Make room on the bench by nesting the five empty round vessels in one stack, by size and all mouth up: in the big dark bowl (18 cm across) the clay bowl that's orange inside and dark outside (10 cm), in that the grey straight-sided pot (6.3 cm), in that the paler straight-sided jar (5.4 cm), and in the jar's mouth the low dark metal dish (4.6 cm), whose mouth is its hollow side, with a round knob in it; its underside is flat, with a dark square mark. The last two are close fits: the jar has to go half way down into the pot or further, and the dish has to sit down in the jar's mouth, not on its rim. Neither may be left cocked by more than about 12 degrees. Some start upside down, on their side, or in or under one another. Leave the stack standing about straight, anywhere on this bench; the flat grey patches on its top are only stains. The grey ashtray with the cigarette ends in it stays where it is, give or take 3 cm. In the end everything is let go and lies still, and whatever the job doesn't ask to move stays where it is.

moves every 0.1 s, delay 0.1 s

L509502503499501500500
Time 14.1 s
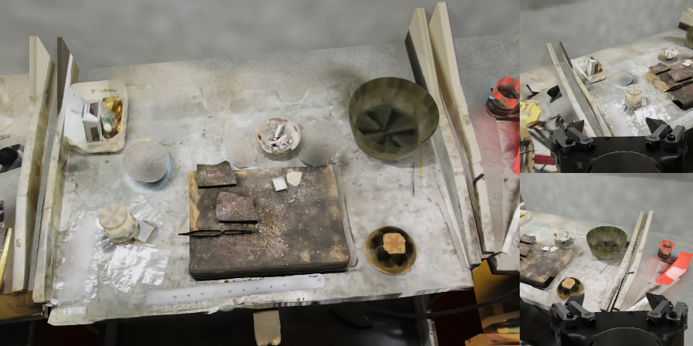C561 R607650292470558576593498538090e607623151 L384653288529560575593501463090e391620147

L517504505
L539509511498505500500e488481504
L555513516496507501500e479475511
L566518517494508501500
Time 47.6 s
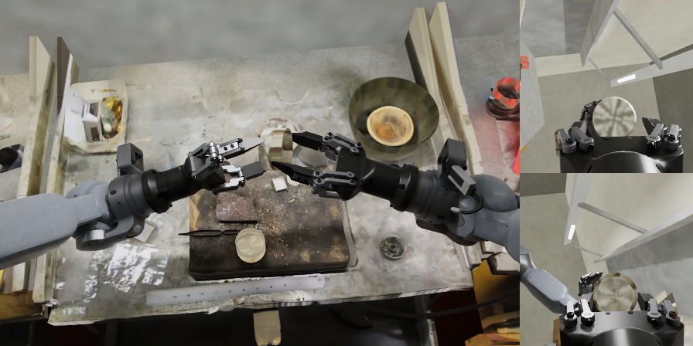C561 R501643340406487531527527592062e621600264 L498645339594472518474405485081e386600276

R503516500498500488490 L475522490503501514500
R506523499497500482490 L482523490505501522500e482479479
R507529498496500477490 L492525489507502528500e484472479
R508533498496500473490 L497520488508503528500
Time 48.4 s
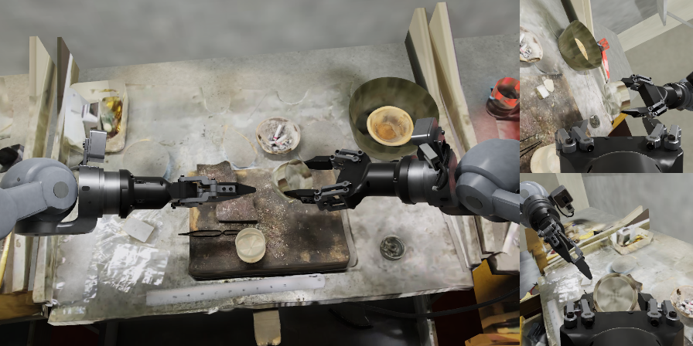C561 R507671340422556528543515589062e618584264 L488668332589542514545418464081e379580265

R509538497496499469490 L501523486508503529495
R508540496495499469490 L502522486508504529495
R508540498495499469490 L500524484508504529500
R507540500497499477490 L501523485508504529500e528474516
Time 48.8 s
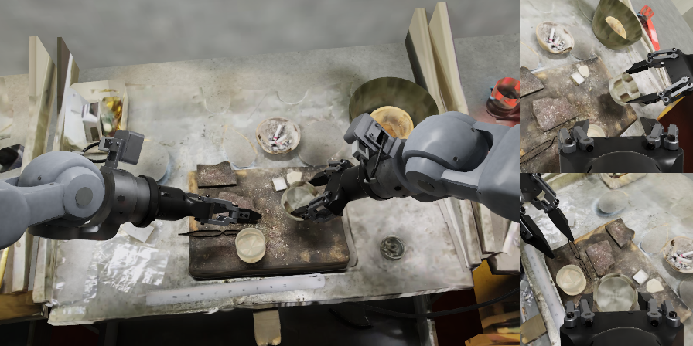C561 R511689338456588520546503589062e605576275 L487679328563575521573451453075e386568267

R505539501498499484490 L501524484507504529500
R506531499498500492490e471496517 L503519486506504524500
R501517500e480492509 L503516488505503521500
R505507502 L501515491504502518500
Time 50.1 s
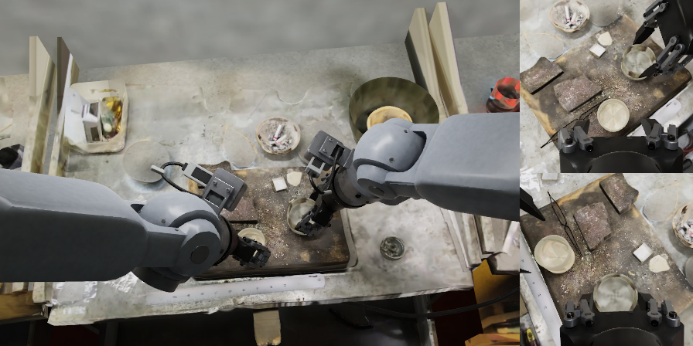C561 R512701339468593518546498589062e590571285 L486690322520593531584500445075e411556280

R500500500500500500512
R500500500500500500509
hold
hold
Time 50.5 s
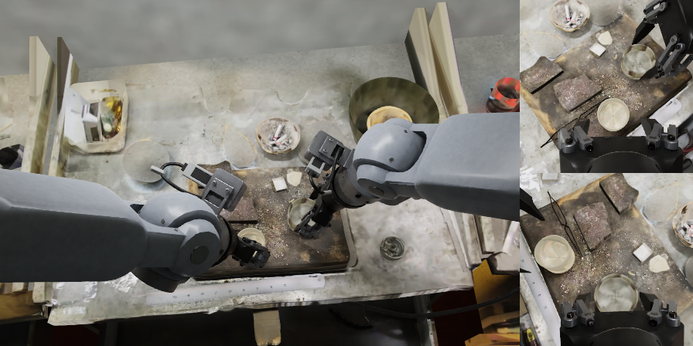C561 R512701339468593518546498589072e590571284 L486690322520593531584500445075e412557280

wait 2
R500490500 L502504503
R501481500 L503508506
R510474497500503500500 L503514509
R519473493500505500500e509472480 L503518509
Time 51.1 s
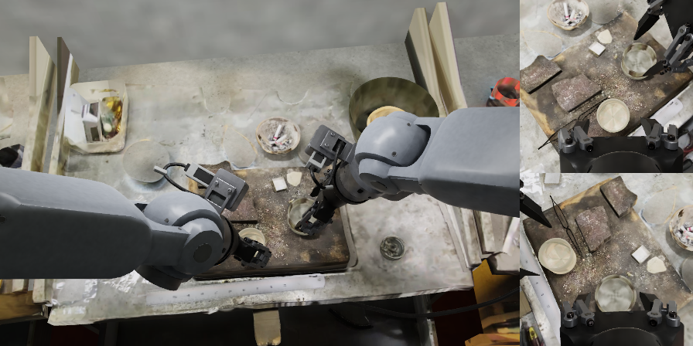C561 R513695338468593518547499588072e593567280 L487694323521593531584500445075e413559282

R540484487500514500500e524476471 L502517505
R560495482500523499500 L501512503
R569504474499527500495 L500505502500500500460
R566504474499528501495 L500501502500500500460
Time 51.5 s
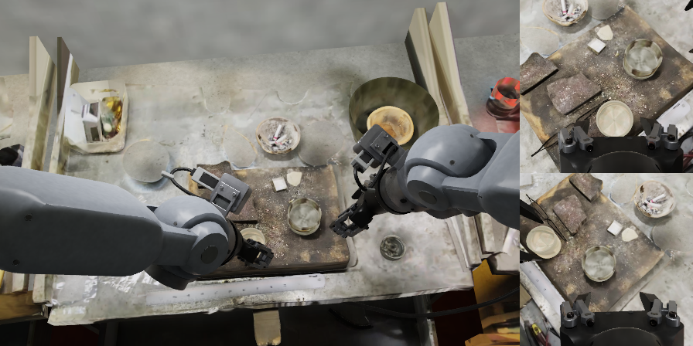C561 R535691332476593528571497570071e605562268 L487699324520593530584500445064e415562285

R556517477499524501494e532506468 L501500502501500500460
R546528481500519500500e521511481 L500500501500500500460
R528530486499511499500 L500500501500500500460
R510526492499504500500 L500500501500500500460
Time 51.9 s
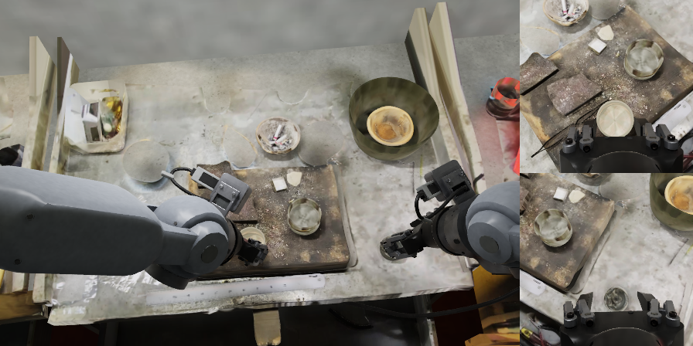C561 R554699325484593534588498547066e616565257 L487699325520593531584500445053e415562285

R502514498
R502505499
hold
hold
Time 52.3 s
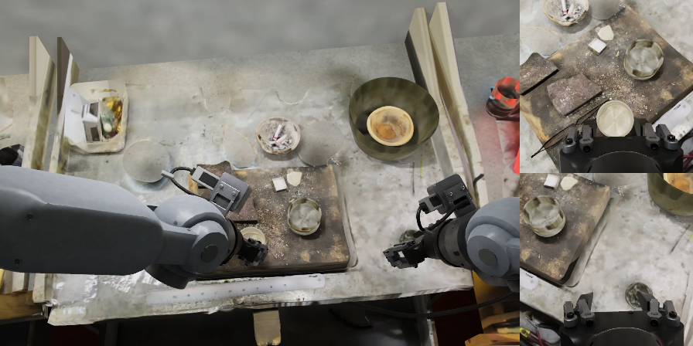C561 R554703324484593534588498547066e616567259 L487699325521593531584499445053e415562285

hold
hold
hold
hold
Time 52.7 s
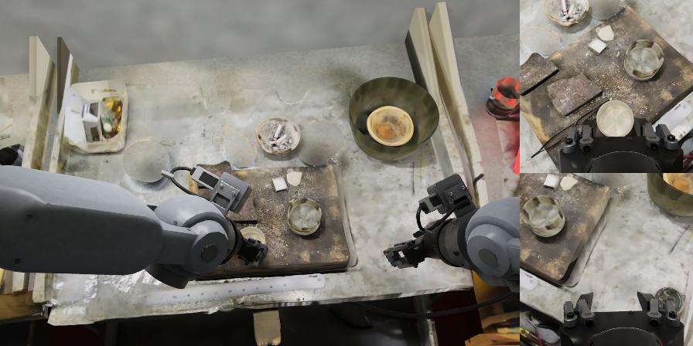C561 R555703324484593534588498547066e616567259 L487699325521593531584499445053e415562285

hold
R505499502499495500500 L500494500
R510497504499490500500 L500488500
R522494511500481499500 L505474502
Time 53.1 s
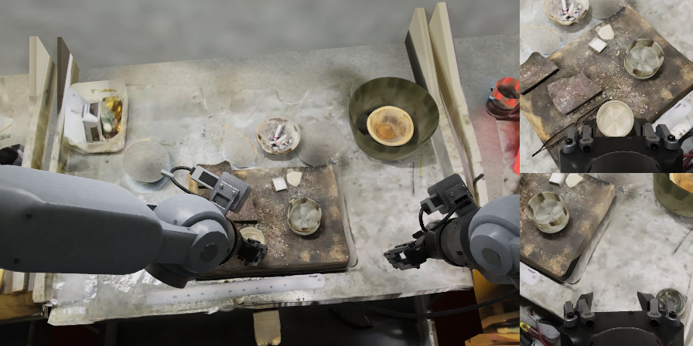C561 R555703324482593532585499552066e616567258 L487698324520593530584500445053e415561284

R529493513500472498500 L511463504
R537496517500471497500 L525466511
R537498518499470497500 L535474515501499499490
R536503517499470497500 L541484517e518510514
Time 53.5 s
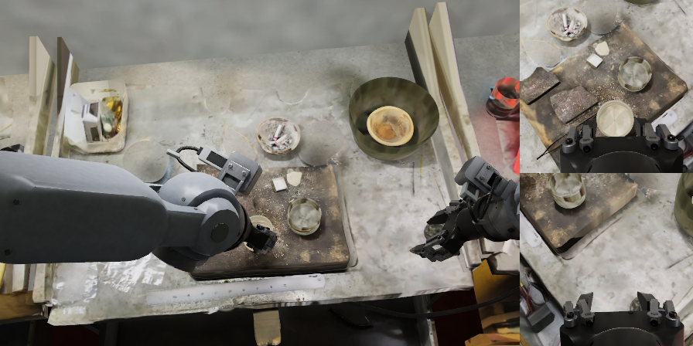C561 R567701327471594518551499586066e615565259 L495686326520594529584499446053e418557283

R536506517500471498500 L542490519502498499490e516520518
R528507512500479498500e494512515 L533497511
R521506510500487498500 L523497507
R506502506500493500500 L510497505e499511506
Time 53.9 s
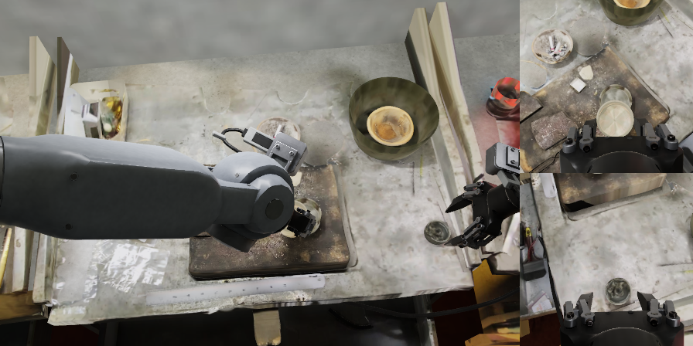C561 R577703331468595508521499598066e612567265 L506684331520593531585499448053e423561287

R503500504 L505498502e495511504
L503499500
L502498501
L501498501
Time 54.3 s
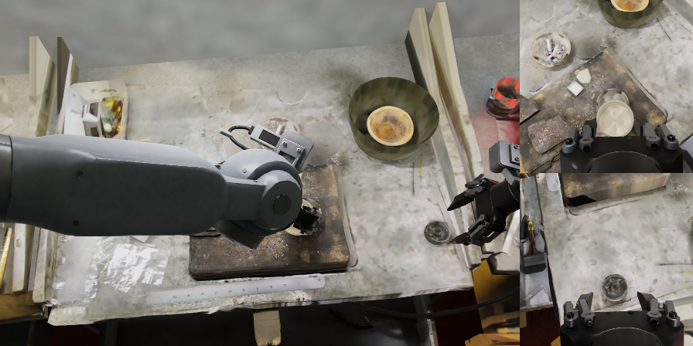C561 R579704332468595507518498598066e611568266 L508684331520593531585499448053e422564289

L501498501
L501498501
L501498501
L501498501
L501498500
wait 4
L502502505505500498490
L504504509509500495490
L504512509513500492490e484525505
L505516511516500490490e483533507
L503520500507500494490
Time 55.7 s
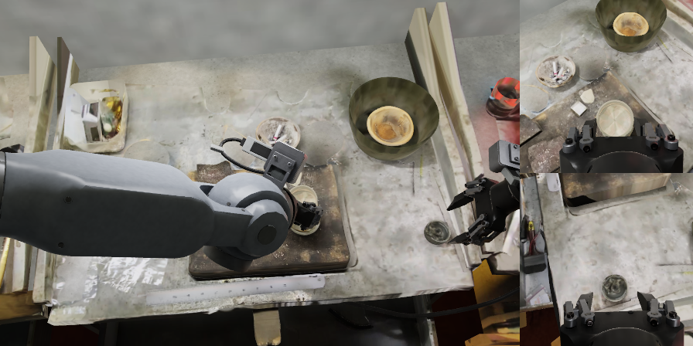C561 R579703332468595507518498598066e611568266 L511685339531581550585500448053e419569290

L499519494
L500510499494500503490
L500507499489500506490
L502500506489499507490
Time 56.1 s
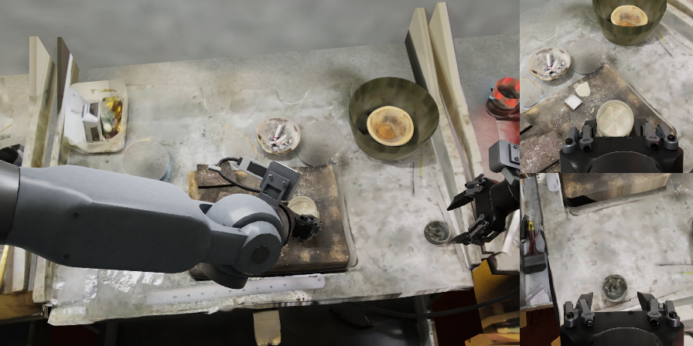C561 R579703332468595507518498598066e611568266 L510692336527586542585499448053e420574292

L503500508489499507490e513506506
L503503508492500505490e507513506
L504506506495499502490
L502505502
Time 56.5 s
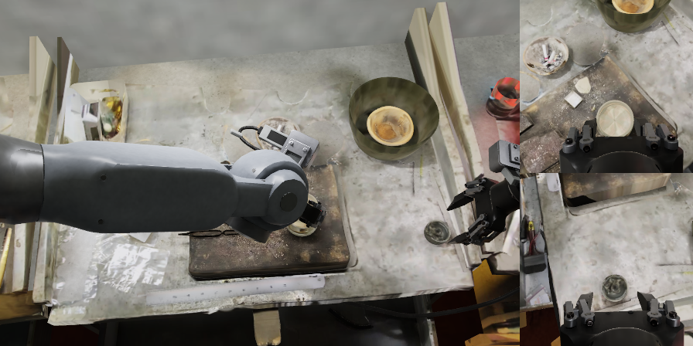C561 R579703332468595507518498598066e611568266 L511692338520593532585500448053e424575293

L501502501
hold
L501502499
L501502499
hold
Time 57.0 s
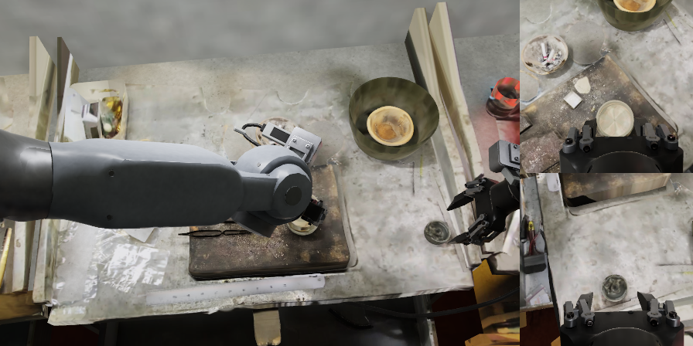C561 R579703332468595507518498598066e611568266 L511693338519593531586500448053e425576294

hold
L500503499
L500506499
L500508500
L500510500e496513503
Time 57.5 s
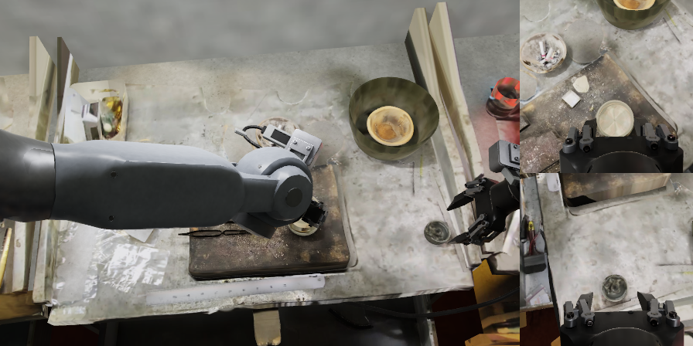C561 R579703332468595507518498598066e611568266 L512694338520593531586499448053e425577294

L499509500e495514502
L499508499
L498508498
L497507497
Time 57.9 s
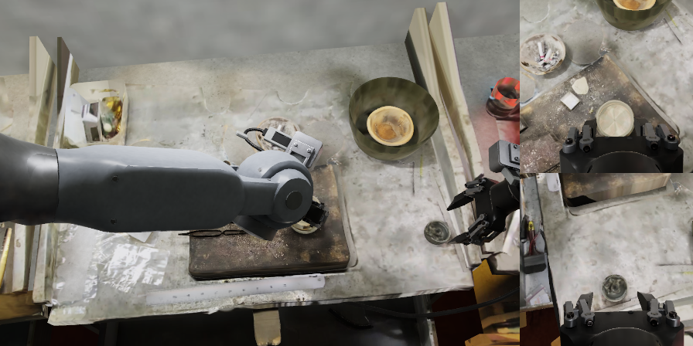C561 R579703332468595507518498598066e611568266 L512695339520592532586499448053e424580295

L497504496
L497501497
L497501497
L498501497
L498501498
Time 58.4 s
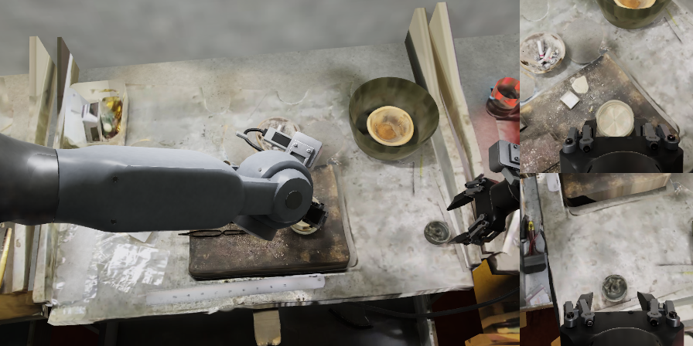C561 R579703332468595507518498598066e611568266 L512696339520593532586499448053e424580295

L498501498
L498501499
L498501499
L498501499
L498501499
L498501499
L498501499
L498501499
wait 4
L500500500500500500514
L500500500500500500512
L500500500500500500510
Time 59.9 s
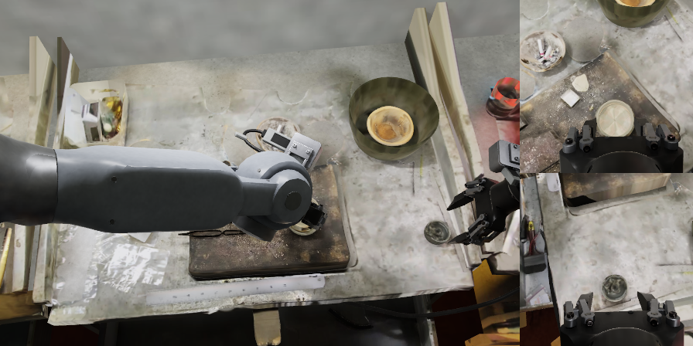C561 R579703332468595507518498598066e611568266 L511696338519593531586499448058e424580294

hold
hold
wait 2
R496508501 L501494501
R492517502 L501489501
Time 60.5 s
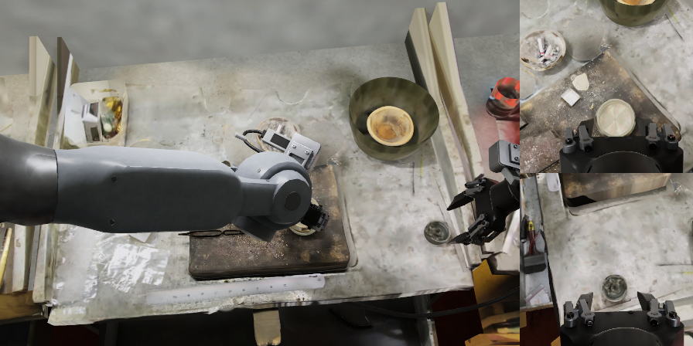C561 R578704332469595508517498598066e611569267 L511696338519593531586499448064e423579294

R493521501 L499478498
R496521500 L497471495
R498513500500501500460 L498475495
R499505499499501500460 L498484495e490495495
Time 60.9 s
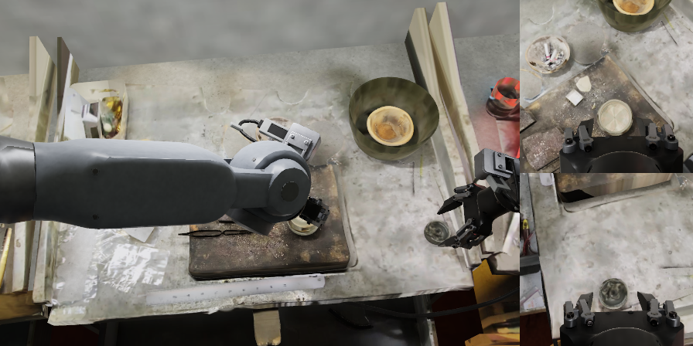C561 R576712333469595507518498598054e609572270 L510686337520593531586499449064e421575292

R500500500500500500460 L498494496e493501498
R500501499500500500460 L500498498
R500501499500500500460
R500501499500500500460
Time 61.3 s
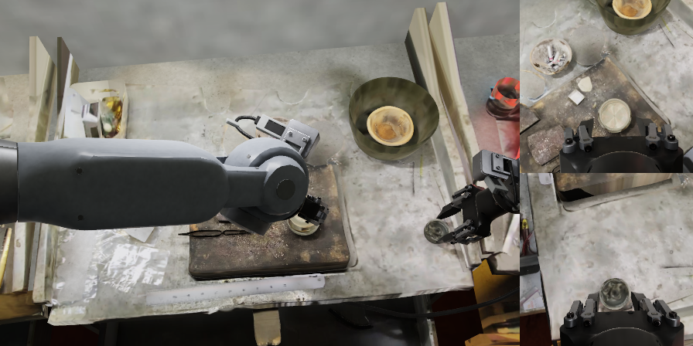C561 R576711333469595507518498598046e609572270 L510685336520593531586499448064e418574291

hold
R500492499 L487497499501500499500
R500483499 L474493498503500498500
R497464500 L459490499506499498500
R493450499500502500490 L452488496507498497500
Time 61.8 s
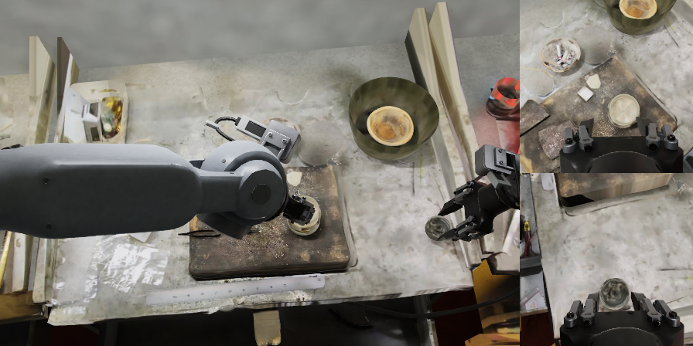C561 R576704332469595507517499598046e609568268 L500682336522591536586500449064e407573285

R473452501500505500490 L441486494507498496500
R456462499500506501490e499482488 L435484494508498496500e438497447
R439477497500507501490e495491498 L432484494508497496500e440502437
R432487499501509501490 L432484493508498496500
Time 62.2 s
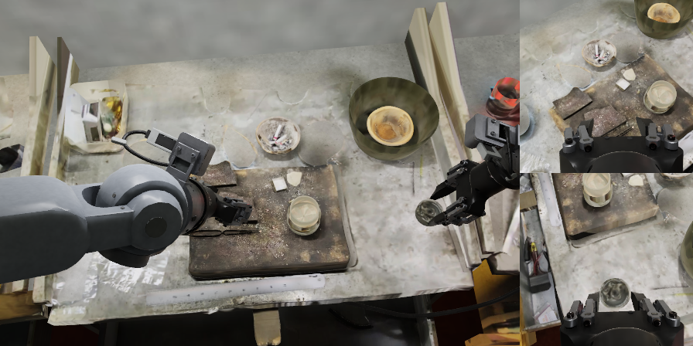C561 R561688335470595511528498596046e607560264 L474675336526584547587500451064e383575265

R428493495500507501490 L431484493508498496500
R429495495499508500490 L432484494508497495500
R435495496499508500490 L440485495507497495500
R439495496500506501490 L447487496507497496500
